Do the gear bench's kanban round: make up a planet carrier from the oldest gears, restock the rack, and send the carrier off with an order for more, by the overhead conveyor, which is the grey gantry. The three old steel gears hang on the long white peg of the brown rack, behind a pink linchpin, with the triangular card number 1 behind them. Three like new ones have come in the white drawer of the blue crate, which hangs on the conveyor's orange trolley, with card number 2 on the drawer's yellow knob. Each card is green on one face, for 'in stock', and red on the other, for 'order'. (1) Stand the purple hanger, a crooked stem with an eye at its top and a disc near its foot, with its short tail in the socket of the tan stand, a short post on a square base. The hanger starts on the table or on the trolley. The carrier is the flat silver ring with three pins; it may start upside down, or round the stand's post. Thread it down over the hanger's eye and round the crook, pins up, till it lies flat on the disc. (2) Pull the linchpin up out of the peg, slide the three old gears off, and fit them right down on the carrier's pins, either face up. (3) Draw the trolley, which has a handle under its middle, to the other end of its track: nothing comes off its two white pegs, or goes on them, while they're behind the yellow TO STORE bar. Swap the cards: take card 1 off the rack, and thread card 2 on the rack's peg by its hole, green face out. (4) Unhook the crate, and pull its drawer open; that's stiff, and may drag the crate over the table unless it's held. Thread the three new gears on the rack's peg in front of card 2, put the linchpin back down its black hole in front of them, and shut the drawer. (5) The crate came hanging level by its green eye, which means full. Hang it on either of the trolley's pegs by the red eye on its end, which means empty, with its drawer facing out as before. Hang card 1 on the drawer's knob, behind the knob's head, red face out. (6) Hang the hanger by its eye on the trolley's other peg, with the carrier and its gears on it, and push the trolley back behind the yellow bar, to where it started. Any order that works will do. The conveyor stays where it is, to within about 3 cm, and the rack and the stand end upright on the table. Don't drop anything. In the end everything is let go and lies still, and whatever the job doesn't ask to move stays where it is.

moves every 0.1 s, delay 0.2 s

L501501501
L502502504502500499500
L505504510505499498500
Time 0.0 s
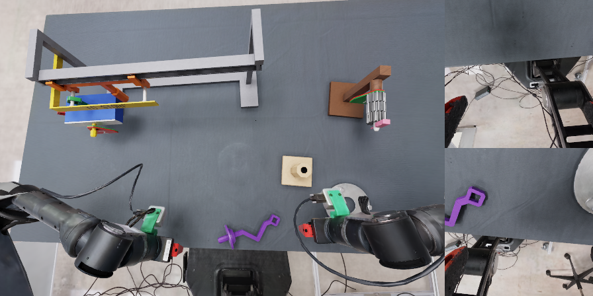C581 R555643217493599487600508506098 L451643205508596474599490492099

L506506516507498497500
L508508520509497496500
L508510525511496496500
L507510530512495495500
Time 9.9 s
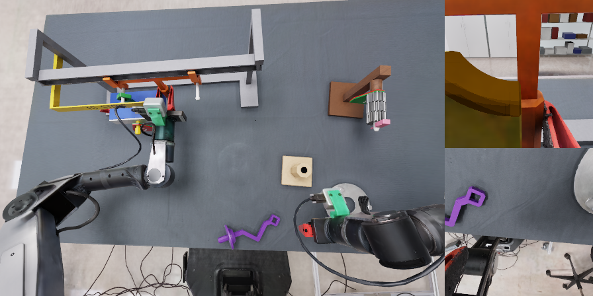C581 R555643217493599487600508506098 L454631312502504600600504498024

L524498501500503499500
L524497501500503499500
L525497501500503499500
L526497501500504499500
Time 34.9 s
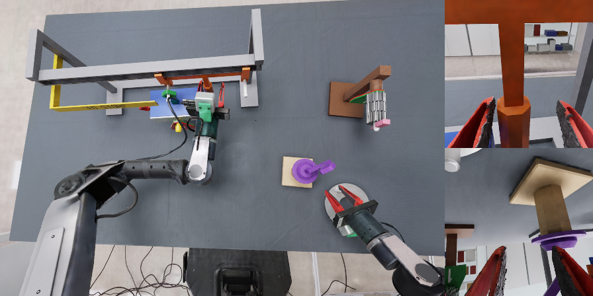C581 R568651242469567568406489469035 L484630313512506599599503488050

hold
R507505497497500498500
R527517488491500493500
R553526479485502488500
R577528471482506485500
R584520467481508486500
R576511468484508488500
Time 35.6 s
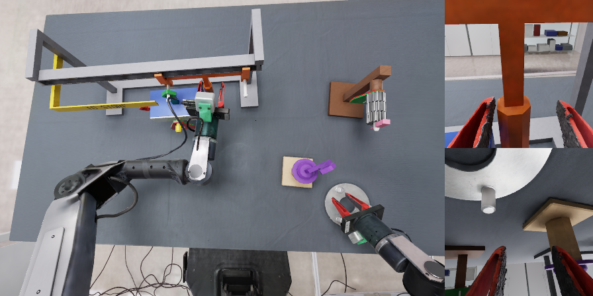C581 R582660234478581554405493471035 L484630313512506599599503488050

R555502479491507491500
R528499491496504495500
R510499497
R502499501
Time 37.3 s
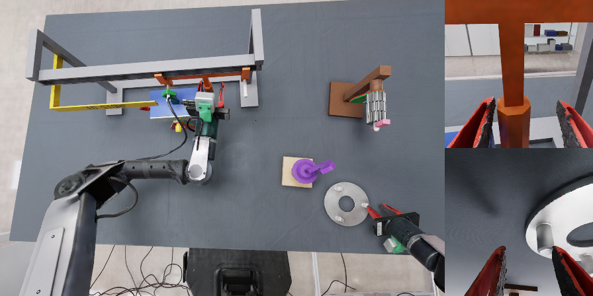C581 R605669230494589545402504480035 L484630313512506599599503488050

R490522499497501502500
R487517498498500503500
R488522496496501502500
R487517496496500502500
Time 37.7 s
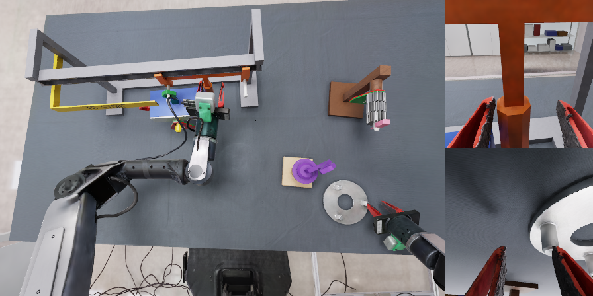C581 R606669231495588546402504481035 L484630313512506599599503488050

R489522494495501502500
R486515497497499503500
R489517493496500503500
R490514495497499502500
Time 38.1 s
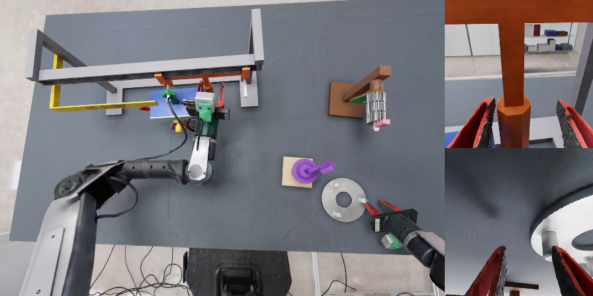C581 R605670231495589546402504481034 L484630313512506599599503488050

R489518494496499503500
R488514495497499503500
R493505497
R497503497
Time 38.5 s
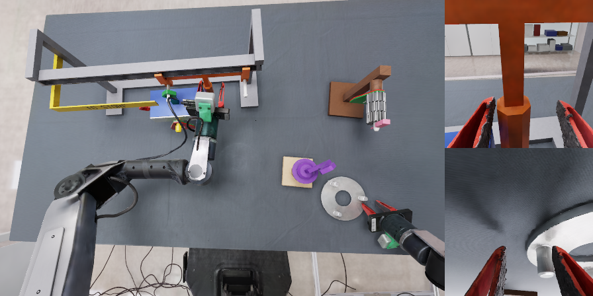C581 R603673231493589544402501481035 L484630313512506599599503488050

R498502498
R497502498
R498501499
R499501499
hold
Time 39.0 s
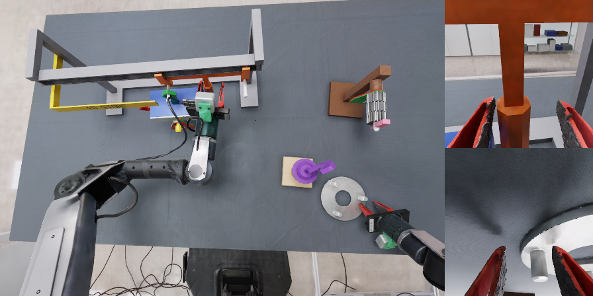C581 R602673230492590544402501481035 L484630313512506599599503488050

hold
R500500500500500500465
R500500500500500500465
R500500500500500500479
hold
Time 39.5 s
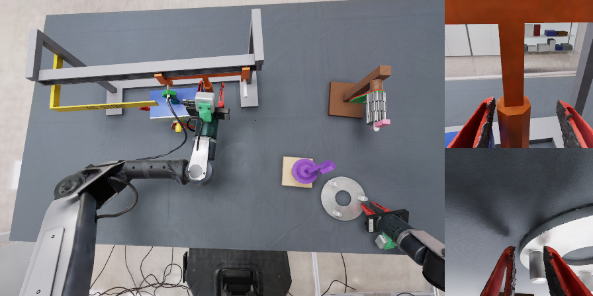C581 R602674230492590543402501481001 L484630313512506599599503488050

hold
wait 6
R500500500500500500536
R500500500500500500536
R500500500500500500526
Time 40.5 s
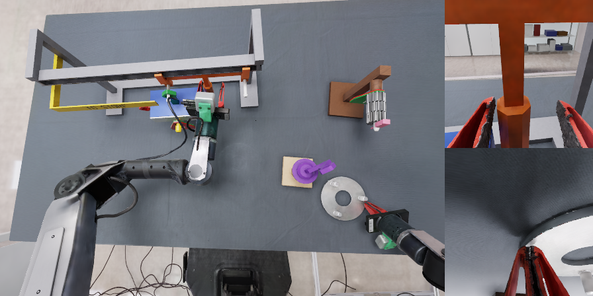C581 R602674230492590543402501481009 L484630313512506599599503488050

R500500500500500500507
hold
hold
hold
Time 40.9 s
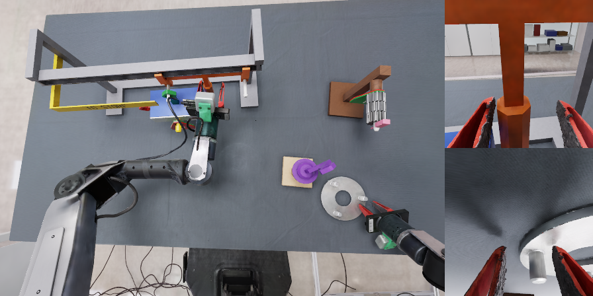C581 R602674230492590543402501481035 L484630313512506599599503488050

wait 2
R500497498
R500495497
R502488494
R503482492
R506476489
R506473488
R506481493
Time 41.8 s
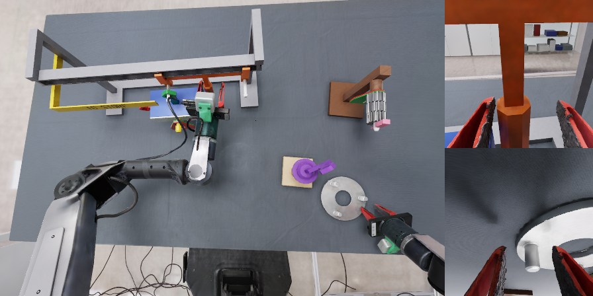C581 R602669227492590543402500480035 L484630313512506599599503488050

R506491498
R503496501
R501498502
R501498502
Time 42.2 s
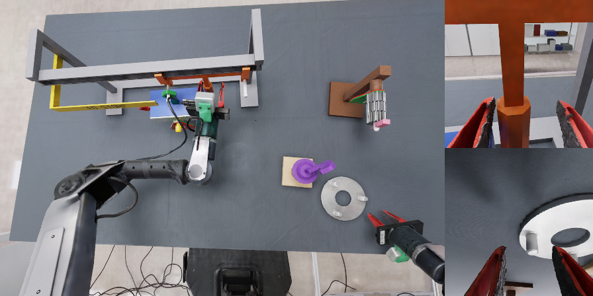C581 R603664224492590543402501481035 L484630313512506599599503488051

R501498502
R501498501
hold
hold
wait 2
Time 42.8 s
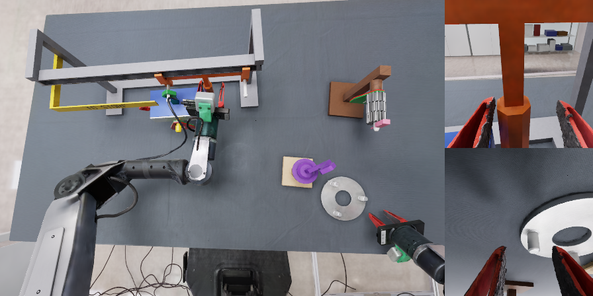C581 R604664225493590543402501481035 L484630313512506599599503488051

R498500504500498500500
R494500513500495500500
R490499521501492500500
R489498523502493501500
R493498515501497501500
R497500507
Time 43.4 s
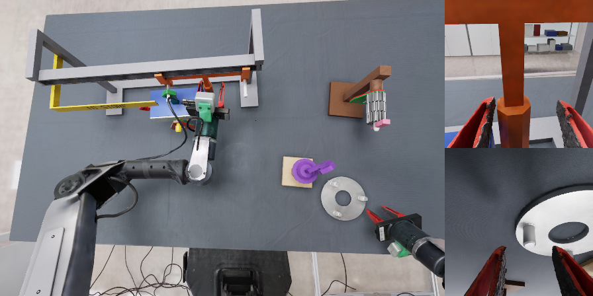C581 R601663230489590542404502471035 L484630313512506599599503488051

R499501503
hold
hold
hold
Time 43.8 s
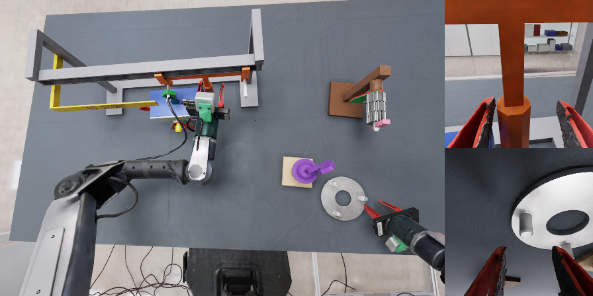C581 R600663231488590542404501471035 L484630313512506599599503488051

hold
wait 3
R500511505
R499531515
R494538516
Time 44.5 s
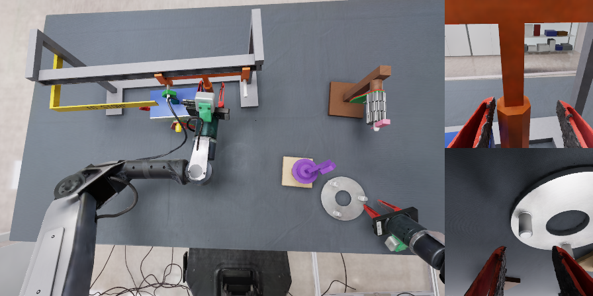C581 R600664232488590542404501471035 L484630313512506599599503488051

R489525507
R493512500
R498503498
R499501498
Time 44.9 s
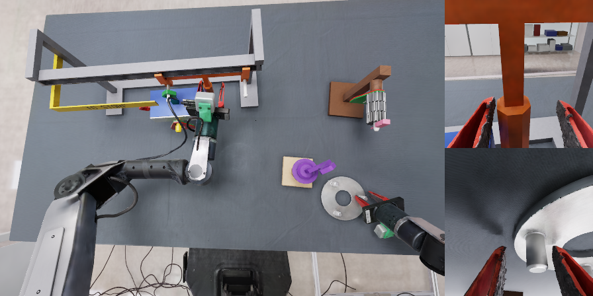C581 R599674237488590542404501471035 L484630313512506599599503488051

hold
hold
hold
R500500499500501500464
R500500500500501500464
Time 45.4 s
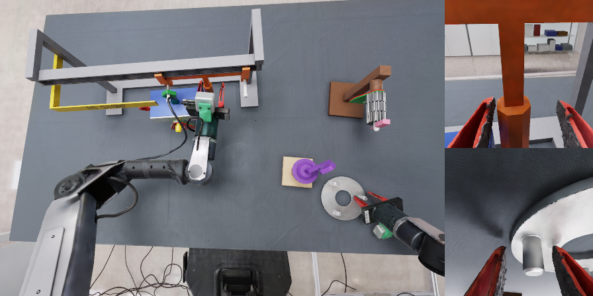C581 R599674237488590542404501471035 L484630313512506599599503488051

R500500500500500500479
R500500500500500500486
R500500500500500500486
R500500500500500500486
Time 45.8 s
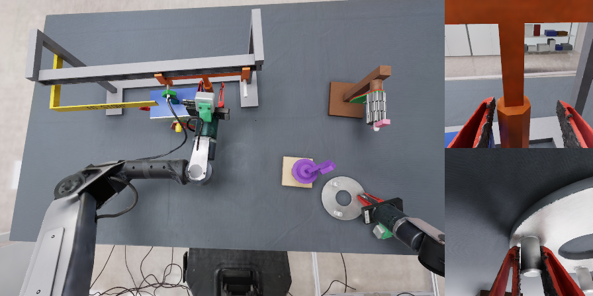C581 R599674236488590542404501471014 L484630313511506599599503488051

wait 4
R500494500
R500488500
R500471500
R501454503
R502462507503500500490
R506480509504501499490
R504492506
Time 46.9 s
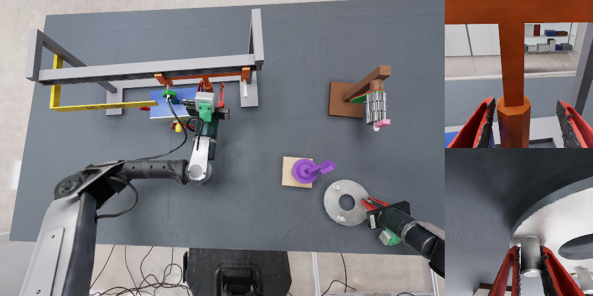C581 R599664235488591540404501471014 L484630313511506599599503488051

R500495504
R500495504
R499495504
R499496502
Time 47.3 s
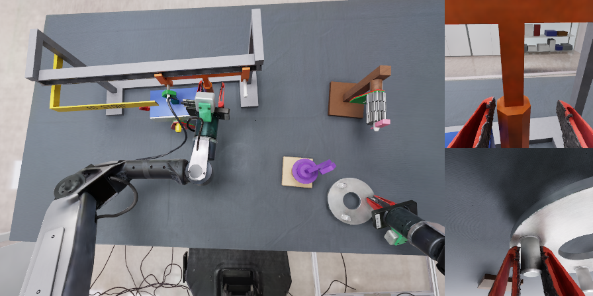C581 R600663236490591541404502472014 L484630313511506599599503488051

R499498501
hold
hold
R499496504501501501490
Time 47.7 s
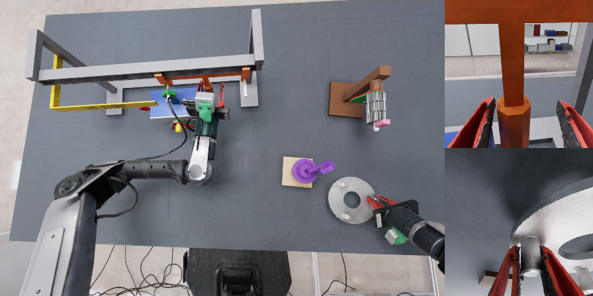C581 R600662236489590542404502472014 L484630313511506599599503488051

R499488511502503502490
R499475520503507503490
R499462529504510505490
R498450535507511507490
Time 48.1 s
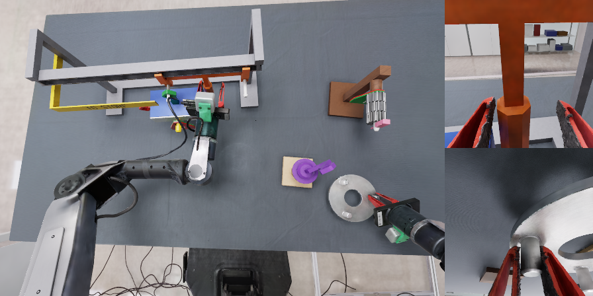C581 R599658239489590543403500475014 L484630313511506599599503488051

R496440536509511508490
R495435532509510508490
R492433527509509509490
R490434522509508510490
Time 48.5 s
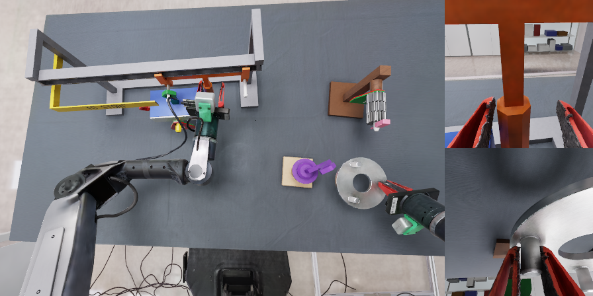C581 R597640249487586549401491490014 L484630313511506599599503488051

R490439516508506510490
R491447510507504508490
R493458507506503506490
R496472505505502504490
